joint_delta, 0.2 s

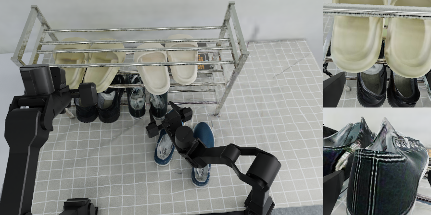R joints 49 112 43 65 24 3, 370 26 119, 90 42 -5, 42 -91 -3, 86. L joints 1 71 79 -49 0 -1, 350 302 306, 76 1 -65, 2 -100 1, 86. Camera -20 37 864, 47 -2 -88, -4 -100 0

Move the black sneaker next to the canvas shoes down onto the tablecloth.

R503409484391490501501
